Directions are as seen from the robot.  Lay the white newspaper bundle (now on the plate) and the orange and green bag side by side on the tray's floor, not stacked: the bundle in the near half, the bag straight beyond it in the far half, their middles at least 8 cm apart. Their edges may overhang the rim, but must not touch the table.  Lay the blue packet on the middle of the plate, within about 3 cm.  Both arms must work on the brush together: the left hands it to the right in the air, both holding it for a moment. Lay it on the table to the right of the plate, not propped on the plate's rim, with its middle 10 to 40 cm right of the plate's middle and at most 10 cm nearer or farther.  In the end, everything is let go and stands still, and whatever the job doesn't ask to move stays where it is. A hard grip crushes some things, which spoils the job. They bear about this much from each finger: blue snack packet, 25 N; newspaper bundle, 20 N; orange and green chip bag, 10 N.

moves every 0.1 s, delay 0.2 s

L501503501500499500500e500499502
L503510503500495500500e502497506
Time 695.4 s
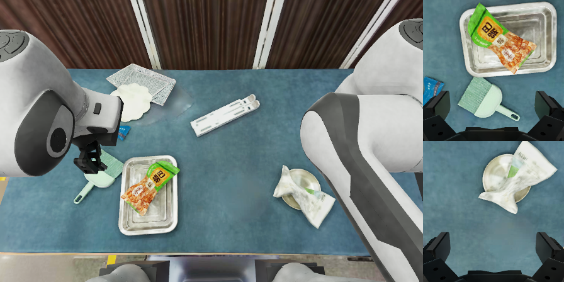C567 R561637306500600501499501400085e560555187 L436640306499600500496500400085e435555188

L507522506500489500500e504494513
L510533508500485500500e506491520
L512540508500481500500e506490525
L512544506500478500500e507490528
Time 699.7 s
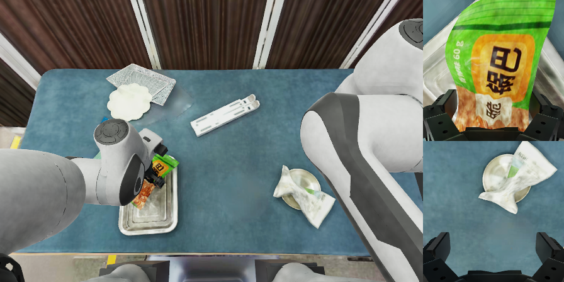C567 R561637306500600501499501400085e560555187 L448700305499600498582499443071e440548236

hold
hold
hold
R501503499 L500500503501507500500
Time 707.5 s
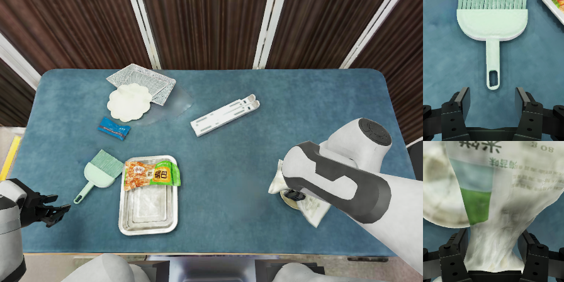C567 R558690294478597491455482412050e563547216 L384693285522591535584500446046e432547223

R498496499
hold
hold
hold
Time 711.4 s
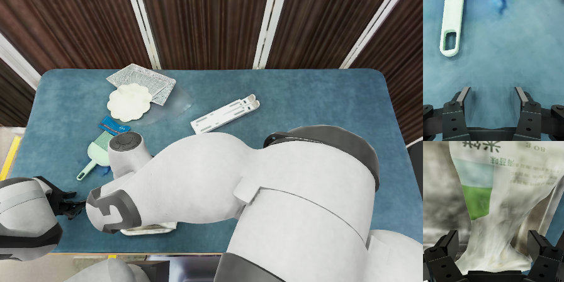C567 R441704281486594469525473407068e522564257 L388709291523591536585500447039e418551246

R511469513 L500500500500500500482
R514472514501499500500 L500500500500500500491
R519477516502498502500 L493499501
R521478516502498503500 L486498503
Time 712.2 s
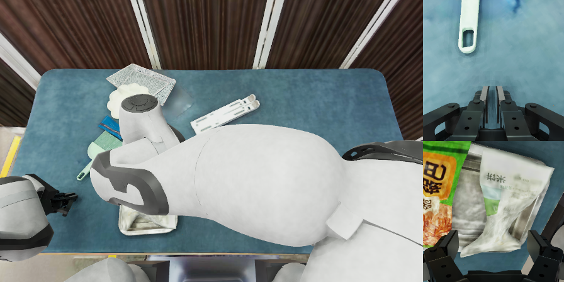C567 R452682293482594471530477407068e536554248 L383706293523591536585500447008e419551243

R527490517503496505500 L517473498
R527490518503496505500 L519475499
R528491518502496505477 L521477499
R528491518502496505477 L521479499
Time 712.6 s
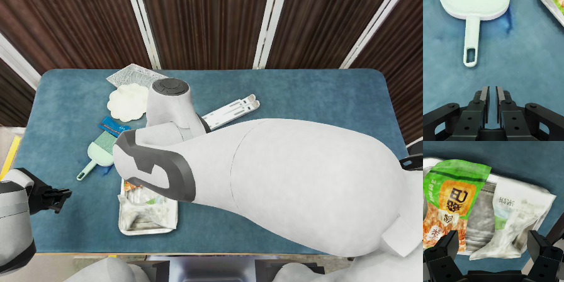C567 R463677301477594474537484408068e542551244 L386694293523590536585500447008e428547228

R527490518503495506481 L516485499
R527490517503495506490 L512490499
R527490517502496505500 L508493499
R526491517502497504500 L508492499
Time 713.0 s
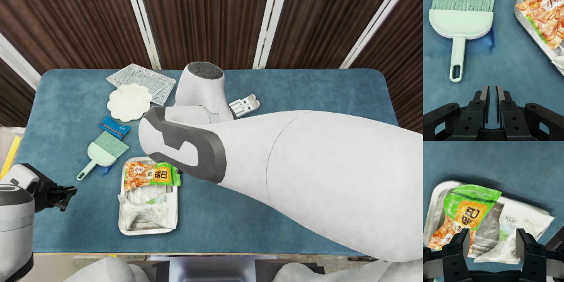C567 R475673310471593476544491411046e547550241 L394687293523590536585500447008e439547216

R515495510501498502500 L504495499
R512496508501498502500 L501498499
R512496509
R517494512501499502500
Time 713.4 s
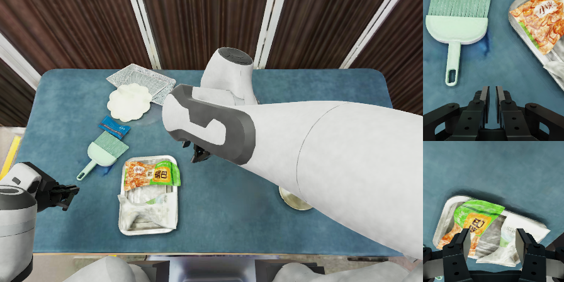C567 R484670315467592477548496413046e550549240 L397684293523590536585500447008e442548212

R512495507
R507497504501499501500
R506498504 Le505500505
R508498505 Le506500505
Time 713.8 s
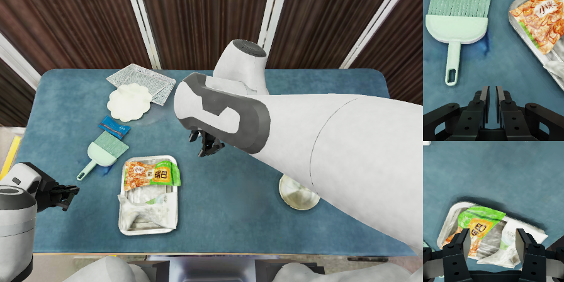C567 R489668319465591478550498413046e552549240 L397684293523591536585500447008e442548212

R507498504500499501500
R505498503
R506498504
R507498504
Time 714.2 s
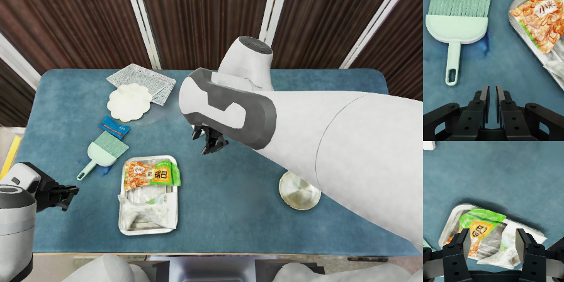C567 R491667321464591478551499414046e552549240 L396684293523590536585500447008e444548213

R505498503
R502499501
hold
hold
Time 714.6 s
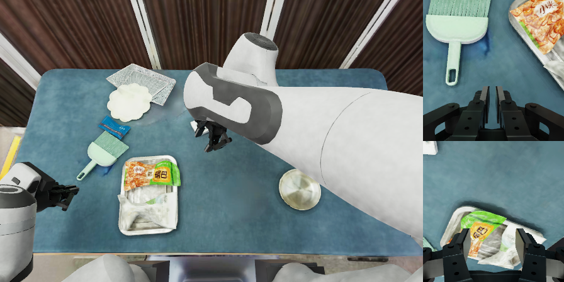C567 R493666322464591478551499414046e553549240 L396684293523591536585500447008e444548213

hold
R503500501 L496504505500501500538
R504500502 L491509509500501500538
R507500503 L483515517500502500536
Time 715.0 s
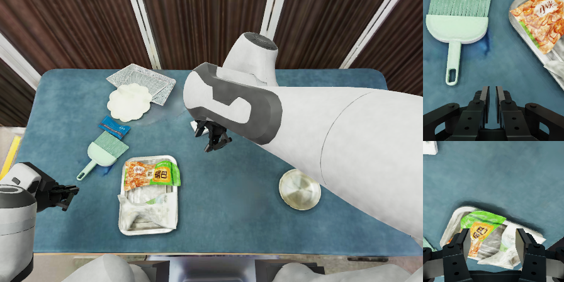C567 R493666322464591478551499414046e553549240 L396684293523591536585500447009e442548215

R509500504 L480517520500502500527
R511500506 L481519522500502500519
R512501507 L483520521500502501511
R512501507 L487522520
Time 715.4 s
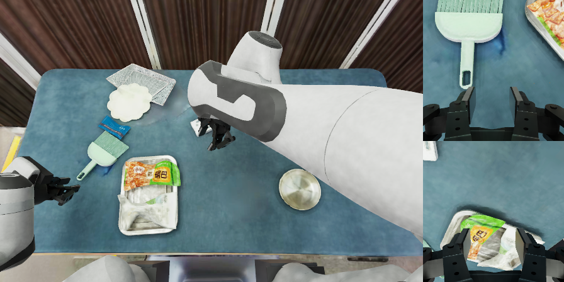C567 R496666323464591478551499414046e553549240 L390691299524591535583499444039e432547228

R512501507500500501500 L490524519
R511500507 L496524515
R511500507 L500524513
R509501506 L503518510
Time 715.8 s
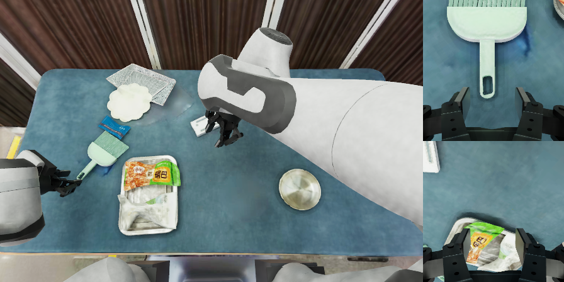C567 R501667326464591479551500414046e554549241 L386701307524591534582500443046e421550243

R508501505 L503515508
R506501504 L501509505
R505500503 L500506503
R504501503 L499502502
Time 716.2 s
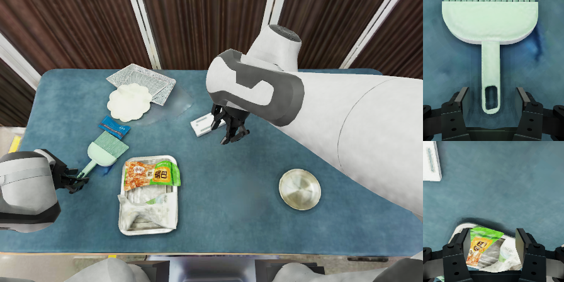C567 R505667328463591479550500414046e554549242 L387708310524591534582500443046e417554253

R505501503
R504501503 L499500501500501500462
R504500503 L499500501500501500462
R504500503 L500500501500500500465
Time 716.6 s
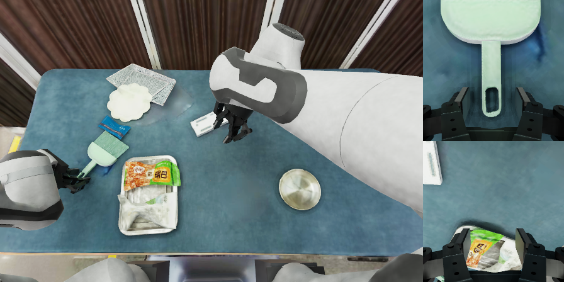C567 R507667329463591479550500414046e555549242 L387709311524591534582500443044e416555254

R505500503 L500500500500500500474
R503501502 L501500499500500500482
R501501502 L501501499500500500489
L497497494500500499489
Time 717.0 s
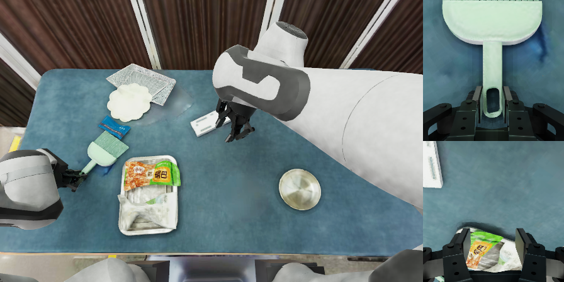C567 R508667330463591479550500414046e555549243 L387709311524591535582500443019e416555254

L493494488500500500489
L494479488
L499466495
L503469500
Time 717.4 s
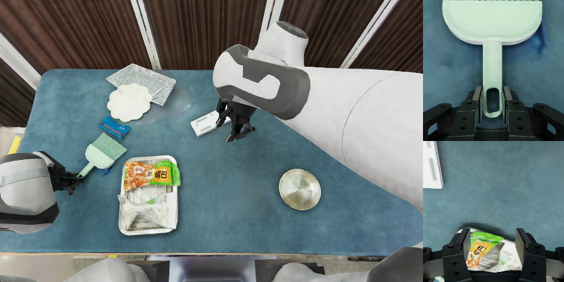C567 R508667330463591478550500414046e555549243 L385708308524591534582500443019e417554252

L510475499
L516479500
L517475502
L513479500
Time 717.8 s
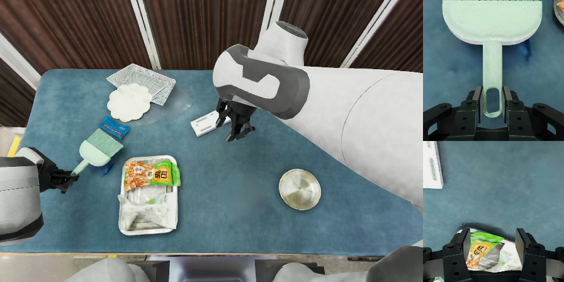C567 R508667330464591478551500414046e555549243 L387696308524591535582500443019e424549240

L510487499
L509490500
L508491501
L506492500
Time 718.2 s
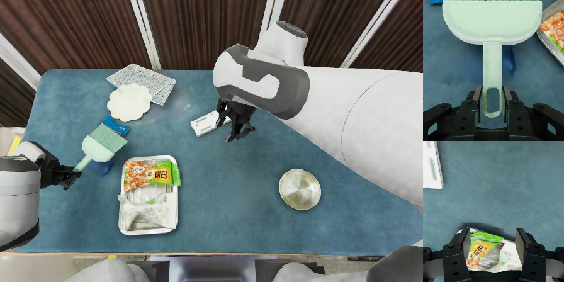C567 R508667330464591478551500414046e555549243 L392689308524591535582500443019e430547231

L505494500
L505494500
L506494500
L506493501
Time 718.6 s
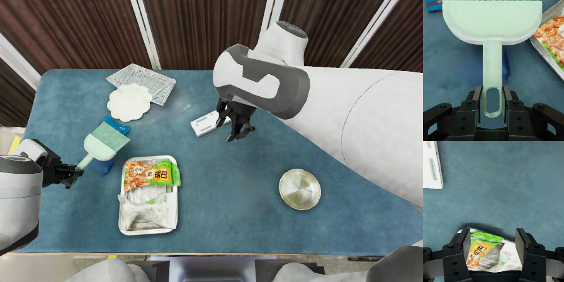C567 R508667330464591478551500414046e555549243 L395686308524591535582500443019e433547227

L504495500
L501497500
hold
hold
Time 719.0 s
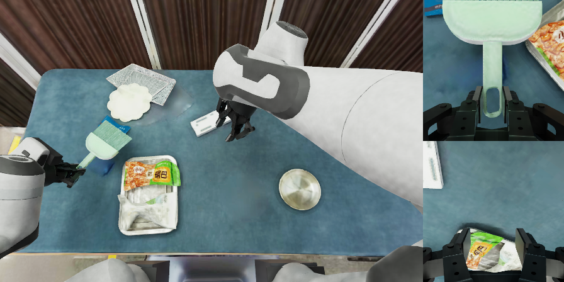C567 R508667330464591478551500414046e555549243 L397685309524591535582500443019e435547225

hold
L507498506500502500490e501500501
L529497522499505501490e502500505
L562496542499510501490e504500510
L595496552499513502490e508501515
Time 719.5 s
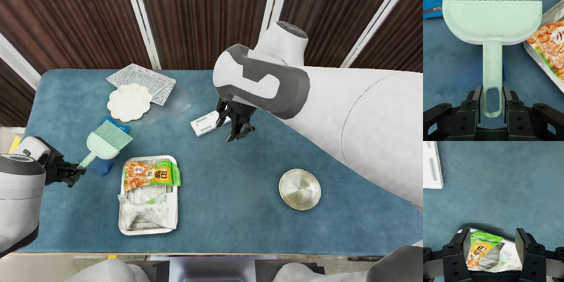C567 R508667330464591478551500414046e555549243 L399684310525591534581500441019e436547225

L619496546500514502490e511501517
L634495529501515501490e515502512
L640495508501514499490e516502508
L627496489500512498490e515502505
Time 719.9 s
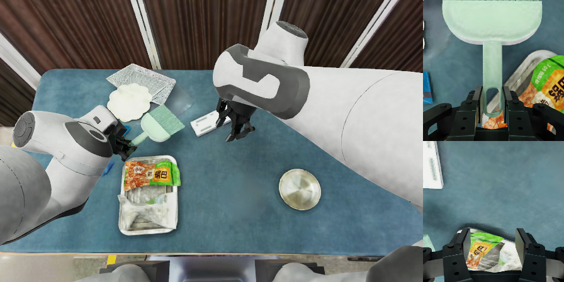C567 R508667330464591478551500414046e555549243 L443682328529592527566501425019e440547229

L599497480500510498490e512502503
L557498484500506499490e507501501
L517500495e502500502
L498501502
